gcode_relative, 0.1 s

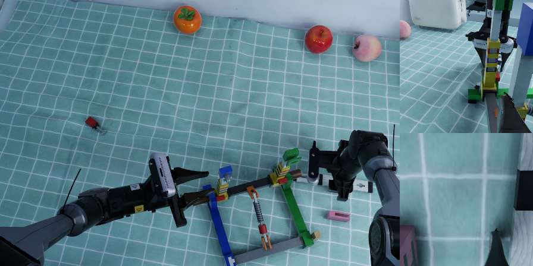R 374 -274 19, 0 0 -100, 100 -1 0, 44. L 263 34 182, 42 -89 -18, -90 -43 -2, 30. Camera -5 3 1022, 41 6 -91, 15 -99 0

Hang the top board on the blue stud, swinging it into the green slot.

T1 G91 G1 X-0.4 Y0.0 Z-0.2 A0.0 B0.0 C0.0 S44.3
T2 G91 G1 X0.0 Y0.0 Z0.0 A0.0 B0.0 C0.0 S31.0
